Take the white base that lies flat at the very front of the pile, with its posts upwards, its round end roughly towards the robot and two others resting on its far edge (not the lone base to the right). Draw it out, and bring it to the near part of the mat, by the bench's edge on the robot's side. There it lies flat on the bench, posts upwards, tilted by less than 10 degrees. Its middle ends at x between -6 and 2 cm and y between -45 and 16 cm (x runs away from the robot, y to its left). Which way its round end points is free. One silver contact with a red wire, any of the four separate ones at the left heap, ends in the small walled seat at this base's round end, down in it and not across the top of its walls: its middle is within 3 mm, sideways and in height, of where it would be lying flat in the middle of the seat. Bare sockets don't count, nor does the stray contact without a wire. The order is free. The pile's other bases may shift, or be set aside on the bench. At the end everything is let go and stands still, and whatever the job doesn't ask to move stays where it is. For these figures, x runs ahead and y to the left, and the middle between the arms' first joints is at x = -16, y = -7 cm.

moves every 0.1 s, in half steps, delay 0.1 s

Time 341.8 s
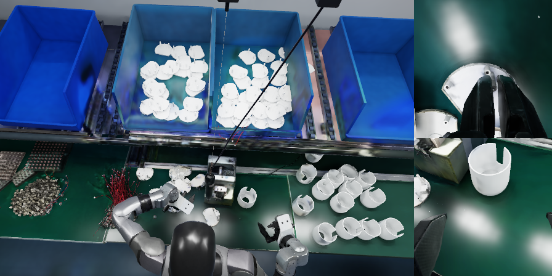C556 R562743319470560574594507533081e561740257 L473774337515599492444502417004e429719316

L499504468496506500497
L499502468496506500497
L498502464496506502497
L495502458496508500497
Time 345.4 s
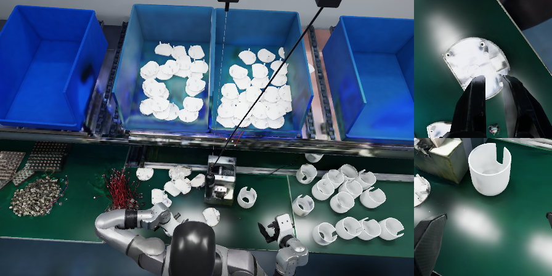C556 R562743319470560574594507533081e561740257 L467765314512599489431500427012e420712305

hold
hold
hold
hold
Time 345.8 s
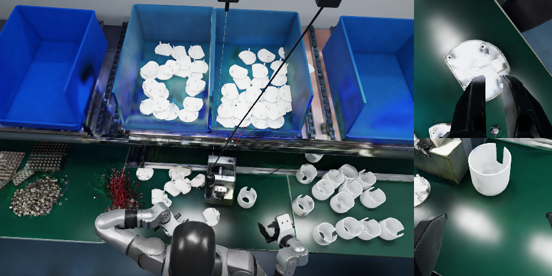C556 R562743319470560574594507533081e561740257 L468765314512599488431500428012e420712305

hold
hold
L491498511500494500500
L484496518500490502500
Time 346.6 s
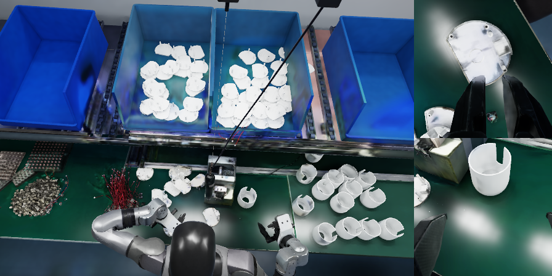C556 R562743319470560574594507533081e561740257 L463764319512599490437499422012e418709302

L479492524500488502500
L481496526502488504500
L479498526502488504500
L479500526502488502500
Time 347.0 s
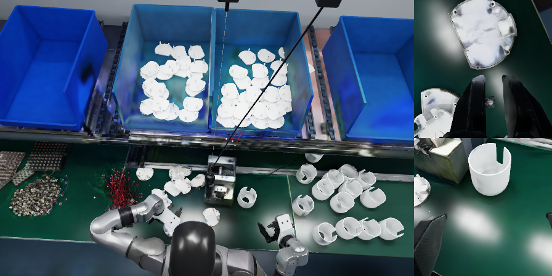C556 R562743319470560574594507533081e561740257 L460763323511599490443498418012e418708301

L477500527502488502500
L475500527502488504500
L475500527502488504500
L475500527500486504500
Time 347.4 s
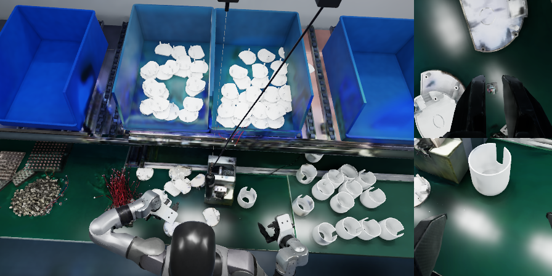C556 R562743319470560574594507533081e561740257 L456763327510599492449498414012e418708300

L479500524500488504500
L479502524502490504500
L479500526502490504500
L475500529504488504500
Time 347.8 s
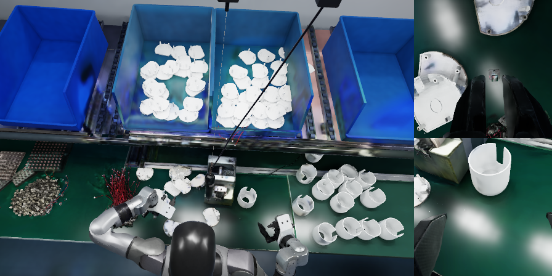C556 R562743319470560574594507533081e561740257 L453763330509599492455497411012e418708301

L473500529502488504500
L473500529502488504500
L473500529502488504500
L475500531504488504500
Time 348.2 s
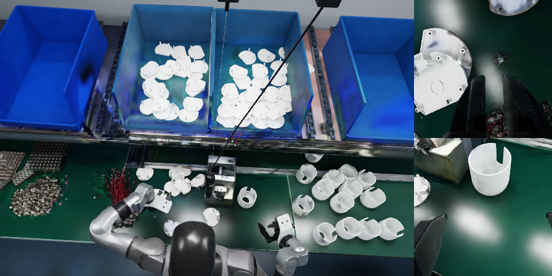C556 R562743319470560574594507533081e561740257 L448763335508599493461497408012e418708301

L479500526504490504500
L479498526504490504500
L477498527502490504500
L475498531502488504500
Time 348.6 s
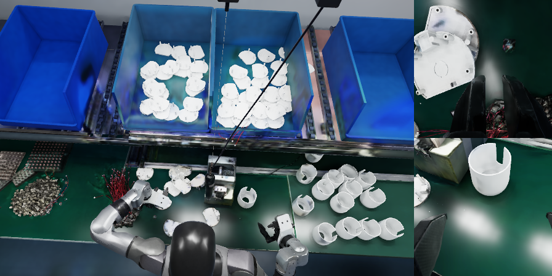C556 R562743319470560574594507533081e561740257 L444763339507600495468497405012e418709302

L475498531505488506500
L473498531505488506500
L473498531505488506500
L473498531502488504500
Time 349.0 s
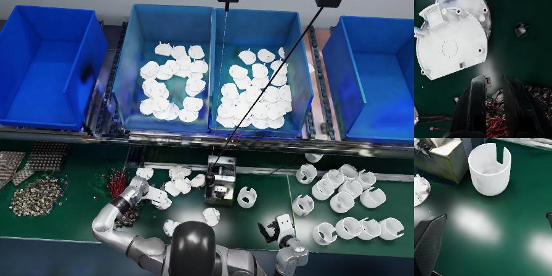C556 R562743319470560574594507533081e561740257 L440763344505600496475497403012e419709304

L479498526502490504500e507492511
L477498527504488504500e507490511
L477502525502486504500
L474508523500484502500
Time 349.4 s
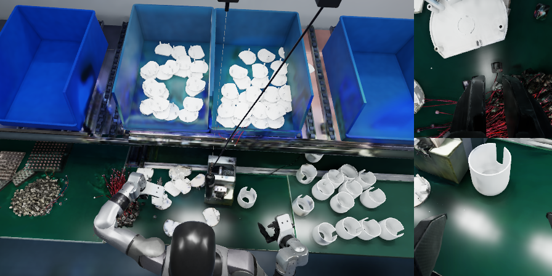C556 R562743319470560574594507533081e561740257 L436763348503600498482498402012e420709306

L477502529502486502500
L475500529504486504500
L477498529502486504500
L477498527503488506500
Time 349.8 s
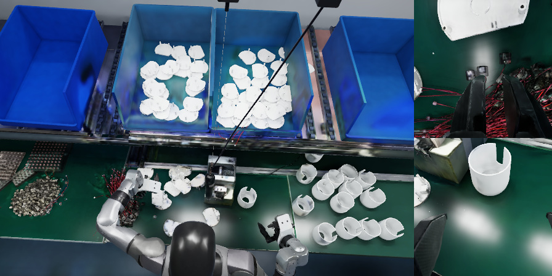C556 R562743319470560574594507533081e561740257 L433764352503600498490498400012e421710308

L484498520502492504500
L485504514504496504500
L489510513
L491516513
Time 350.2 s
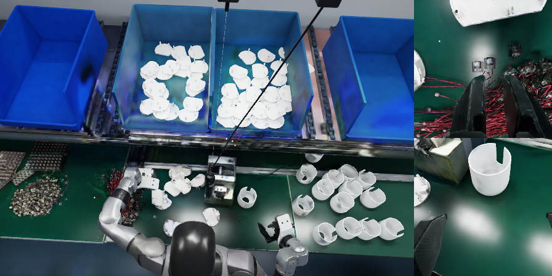C556 R562743319470560574594507533081e561740257 L431765354501600499494499400012e422711310

L491516511
L491514509502498502500
L491514509
L491512509
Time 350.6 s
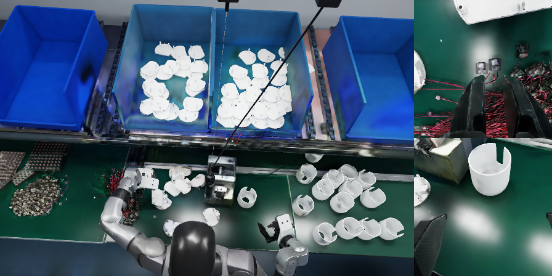C556 R562743319470560574594507533081e561740257 L430768355502600499495499400012e423712311

L493510509e507496509
L493508507e507494507
L494510505
L496510502
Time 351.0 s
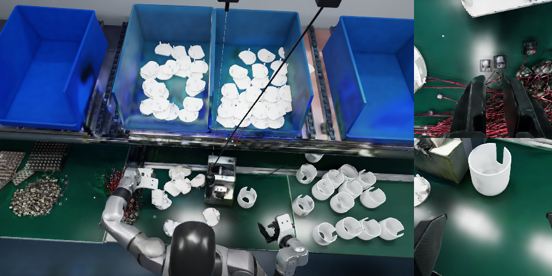C556 R562743319470560574594507533081e561740257 L428770356500600499494499400012e424712312

L499508506
L499508506500498500500
L499508506
L496506504
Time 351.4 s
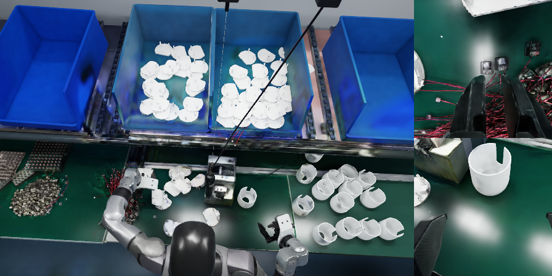C556 R562743319470560574594507533081e561740257 L428771357500600499495499400012e424713312

L494508505
L496508504
L497508506
L497506506
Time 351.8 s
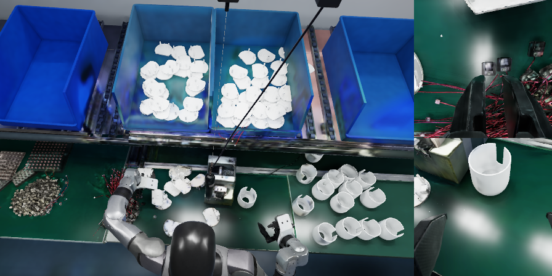C556 R562743319470560574594507533081e561740257 L428773357500600499495499400012e425714313

L496506504
L496504502
hold
hold
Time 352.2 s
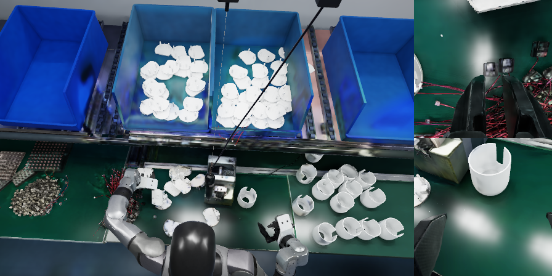C556 R562743319470560574594507533081e561740257 L428773358500600499495499400012e425714313

hold
L498504502
L496506502
L496508500
L496508500
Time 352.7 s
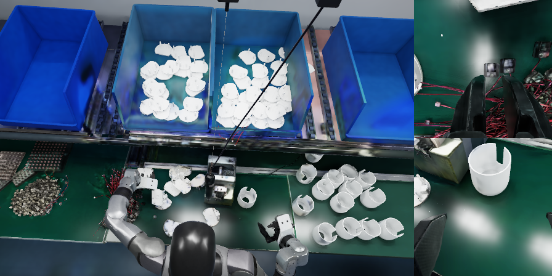C556 R562743319470560574594507533081e561740257 L427774358500600499495499400012e425715313

L496508500
L496508502
L496508502
L498506500
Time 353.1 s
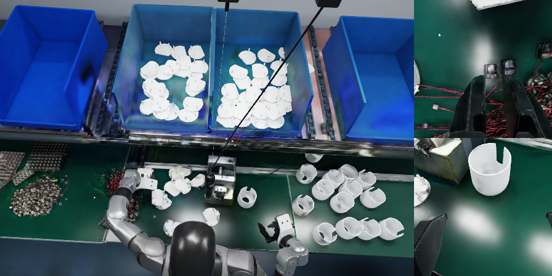C556 R562743319470560574594507533081e561740257 L427776358501600499495499400012e426715314

L496506500
L498508500
L496510500
L498508500
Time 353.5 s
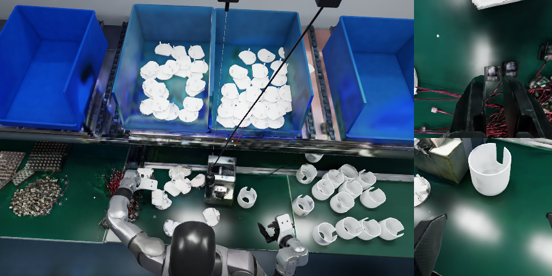C556 R562743319470560574594507533081e561740257 L427777358501600499495499400012e426716314

L496508500
L498504500
hold
hold
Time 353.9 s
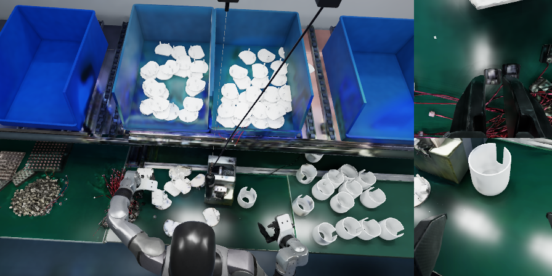C556 R562743319470560574594507533081e561740257 L427778358501600499495499400012e426717314

hold
L498502500
L498506500
L498508500
L498508500
L498506500
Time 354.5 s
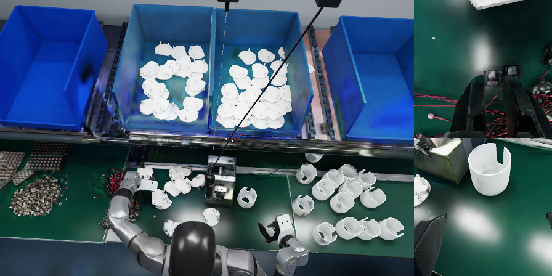C556 R562743319470560574594507533081e561740257 L427779358501600499495499400012e426717314

L498506500
L500506500
L500508498
L500508498500502502494
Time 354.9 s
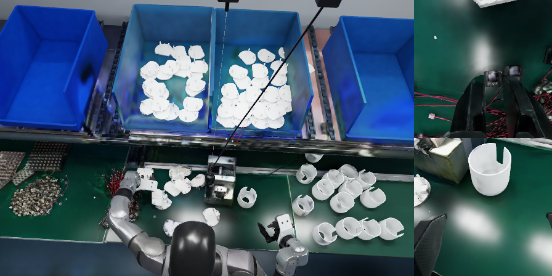C556 R562743319470560574594507533081e561740257 L427779358501600500495500400012e427717314

L500508498500502502494
L500508498
L500508496
L500508496
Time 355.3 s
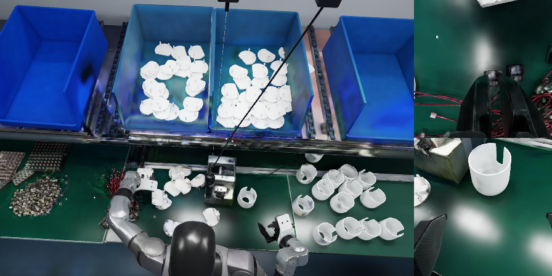C556 R562743319470560574594507533081e561740257 L427779359501600500495500400007e426717314

L500508496
L500502496
L500498496
L500488496
L500478496
L498456500
L498438500
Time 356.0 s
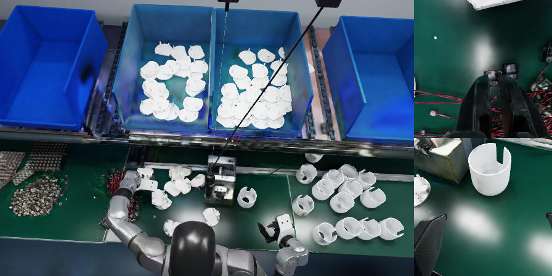C556 R562743319470560574594507533081e561740257 L427776358500600499494499400007e426715313

L502454502
L502478502
L502494502
L502496504
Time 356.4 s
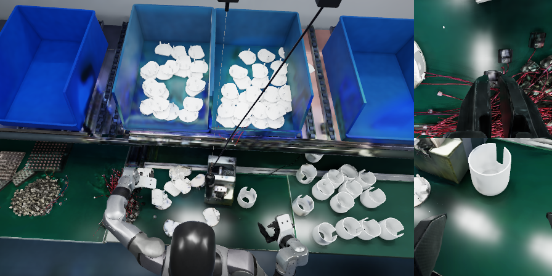C556 R562743319470560574594507533081e561740257 L426771358499600499494499400007e425713313

L502496504
L502496504
L502496504
L500496502
hold
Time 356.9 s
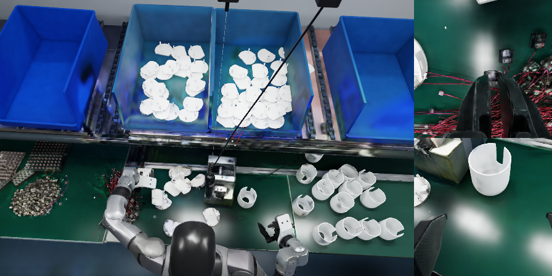C556 R562743319470560574594507533081e561740257 L427770358500600500494500400007e424712312

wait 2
L507486489500516500500
L514472476500532500500
L520466466500544500500
L528472463498548500500
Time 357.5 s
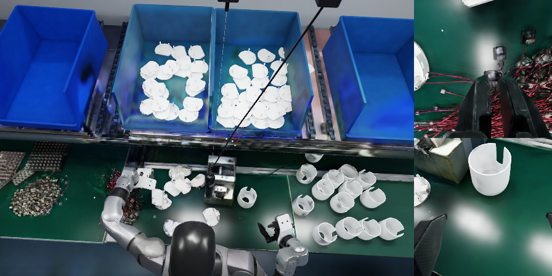C556 R562743319470560574594507533081e561740257 L428766355500600500481500402008e423710310

L524482465498542500500
L523490467498538500500
L521494470500534500500
L514498480500522500500
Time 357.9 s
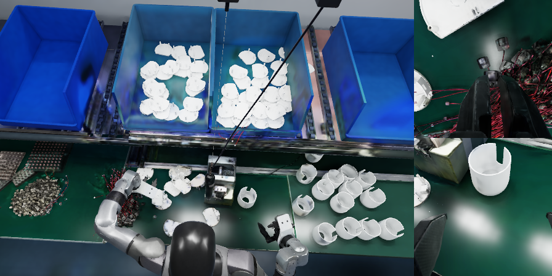C556 R562743319470560574594507533081e561740257 L431763349500600499459499409008e420707305

L516500480500522500500
L516502478500524500500
L519502470500530500500
L514504476498522500500
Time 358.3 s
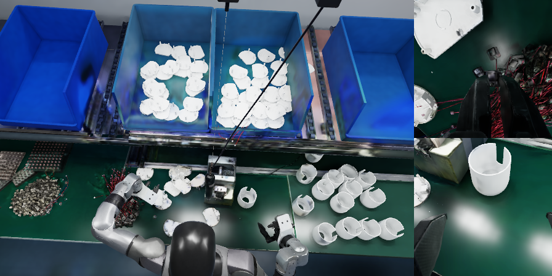C556 R562743319470560574594507533081e561740257 L434763346500600500447500415008e419706303

L515504474498522500500
L517506472498524498500
L519506468498528500500
L513506474498522500500
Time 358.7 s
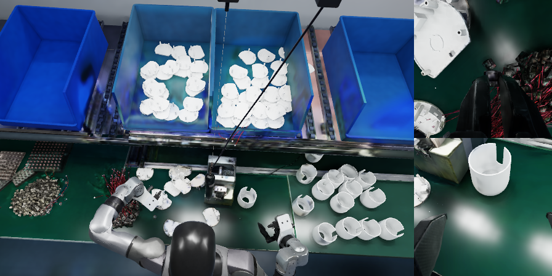C556 R562743319470560574594507533081e561740257 L436762342500600500436500423008e418705300

L513506474498522500500
L515506470498524500500
L518506466498528500500
L513506474498522500500
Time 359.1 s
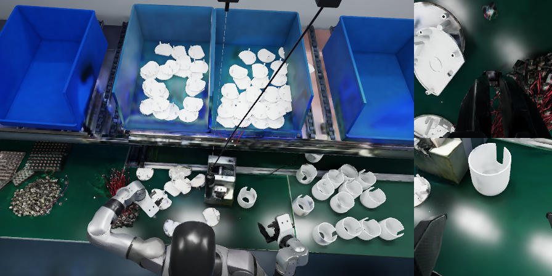C556 R562743319470560574594507533081e561740257 L438762338500600501427500431008e417704299

L515506474498522500500
L517506472498524500500
L521506468498530500500
L514506476496522498500
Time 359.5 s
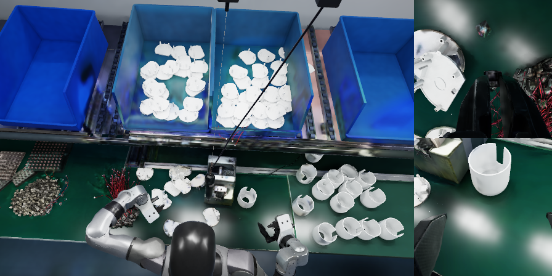C556 R562743319470560574594507533081e561740257 L441762334500600501419501442008e417704297

L516506476496522498500
L517508474498524500500
L523508469498528500500
L515508474498520500500
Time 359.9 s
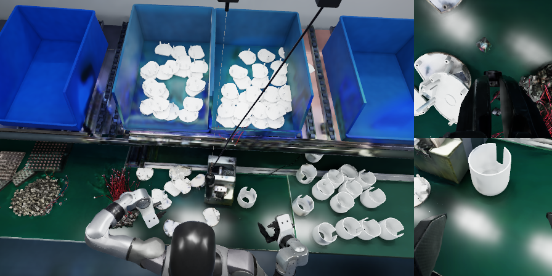C556 R562743319470560574594507533081e561740257 L445763330500600501410501456008e417703296

L517506476496520500500
L519506474496522500500
L525508469496528500500
L519508476498522500500
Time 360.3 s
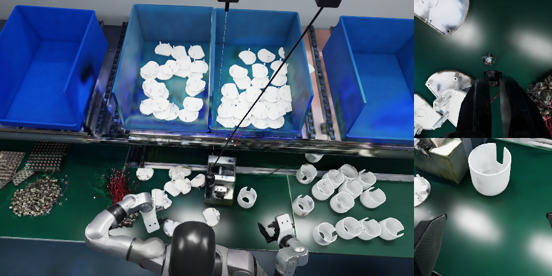C556 R562743319470560574594507533081e561740257 L448763327500600501405500468008e417703296

L519508476498524500500
L523508475498526500500
L527508471496530498500
L522508478496522498500
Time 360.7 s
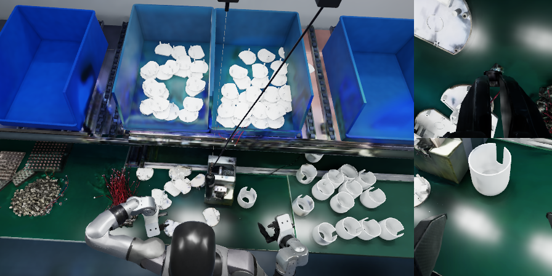C556 R562743319470560574594507533081e561740257 L451763324500600501402500480008e417704297

L522508478496522500500
L525508475496524500500
L527508473498528500500
L518508480498520500500
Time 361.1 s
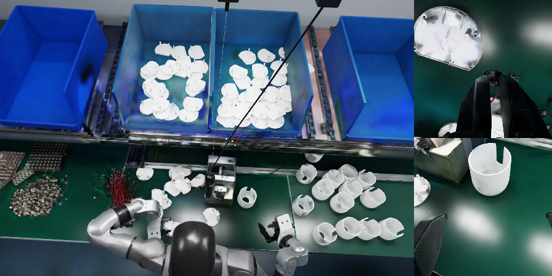C556 R562743319470560574594507533081e561740257 L456764320501600500400501496008e418705299

L518508480498522500500
L518510480496522500500
L520510478496526500500
L516508478496522500500
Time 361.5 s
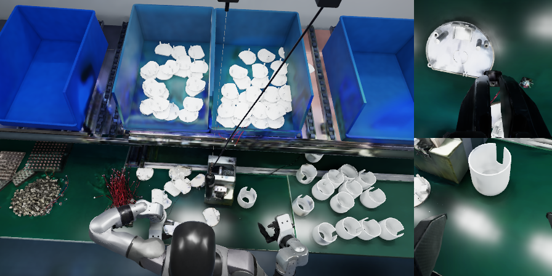C556 R562743319470560574594507533081e561740257 L459765319501600501400501507008e418706301

L514510480496516500500
L512512481496512500500
L512514483496510500500
L508516481496508500500
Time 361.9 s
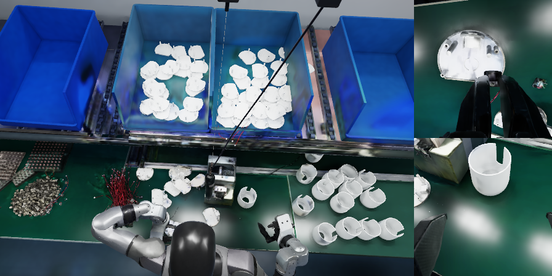C556 R562743319470560574594507533081e561740257 L461765317501600501401501517008e419707303

L508516481496508500500
L508514481496506500500
L508512481494506501500
L506512481494506501500
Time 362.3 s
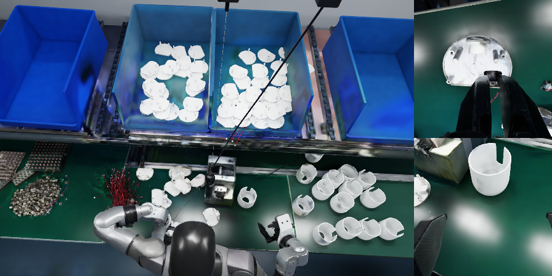C556 R562743319470560574594507533081e561740257 L463767316501600502402501521008e420708305

L504512483494506501500
L504512483494504503500
L506512483494504503500
L506512481494504501500
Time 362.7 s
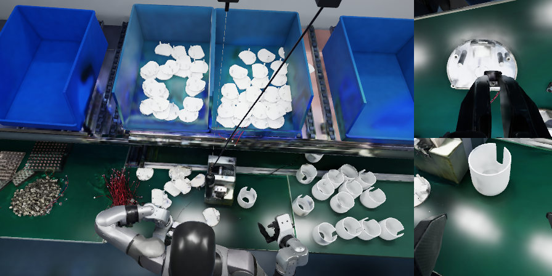C556 R562743319470560574594507533081e561740257 L464768315501600501403500523008e420709306

L504510481496506500500
L504510481496506500500
L506510481494506501500
L504512481494506501500
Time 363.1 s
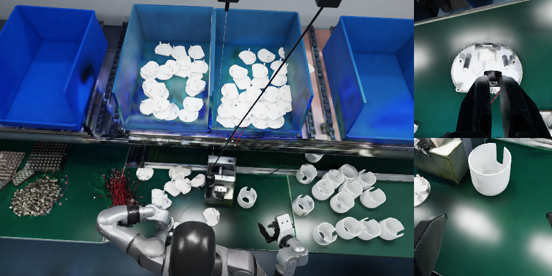C556 R562743319470560574594507533081e561740257 L465769314501600502403500526008e421710308

L504512483494506501500
L502510484494504501500
L502508484
L500506486
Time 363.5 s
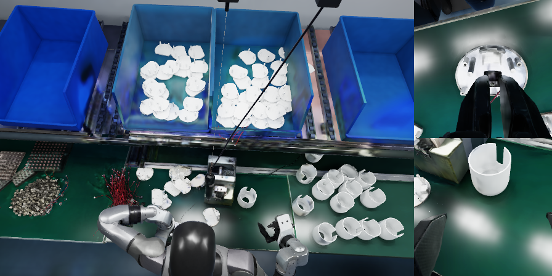C556 R562743319470560574594507533081e561740257 L466769314501600501404500528008e422711308

L500506486
L498506486
L498506486
L499504488
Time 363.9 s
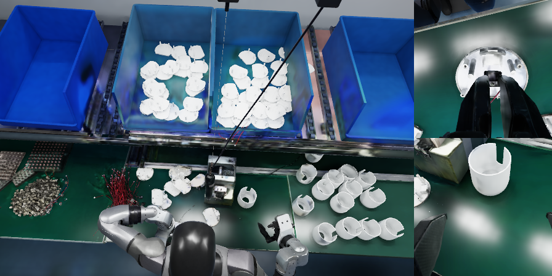C556 R562743319470560574594507533081e561740257 L466770313500600500404500528008e422711309

L499502492
L500502496
hold
hold
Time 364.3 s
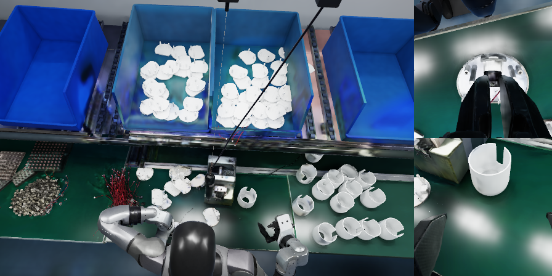C556 R562743319470560574594507533081e561740257 L466770312500600499404501528008e422711308

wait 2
L500506502
L500510502
L500512504
L500510504
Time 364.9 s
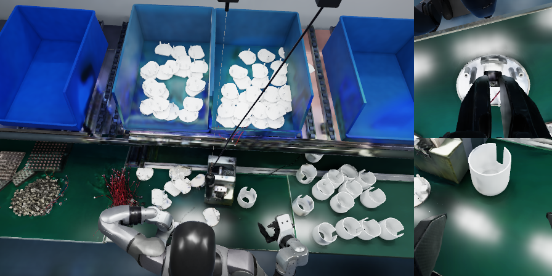C556 R562743319470560574594507533081e561740257 L466771312500600499404501529008e422712309

L500508504
L498508504
L498508504
L500510504
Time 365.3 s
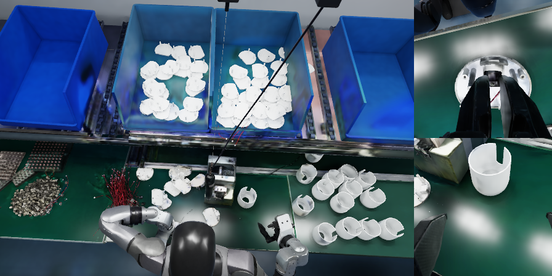C556 R562743319470560574594507533081e561740257 L466773312500600499404501528008e422713309

L500510502
L500508502
L498508502
L500508502
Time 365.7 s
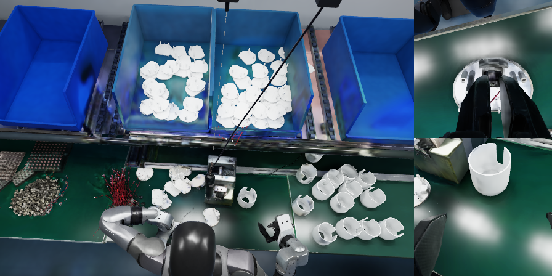C556 R562743319470560574594507533081e561740257 L466775312500600499404501528008e422714309

L500506502
L500506502
L500506500
L500506498
